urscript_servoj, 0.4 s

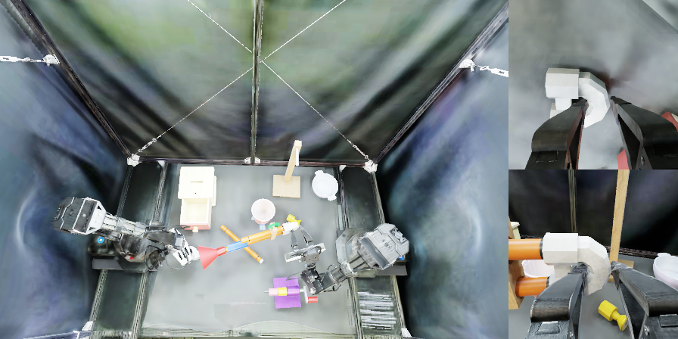R joints 34 11 45 -76 101 145, 52 -172 183, 96 28 3, 28 -96 6, 21. L joints -5 -16 61 1 43 140, -7 271 25, 2 -1 -100, 82 57 1, 25. Camera -228 11 1225, 45 -1 -89, 2 -100 3
servoj([0.5957, 0.1968, 0.7902, -1.3196, 1.7707, 2.5365]) # right
rq_move(166) # right
servoj([-0.0833, -0.2860, 1.0602, 0.0204, 0.7534, 2.4361]) # left
rq_move(150) # left

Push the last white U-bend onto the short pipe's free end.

rq_move(255) # right
servoj([-0.0836, -0.3274, 1.0390, 0.0186, 0.8169, 2.4345]) # left
rq_move(255) # left
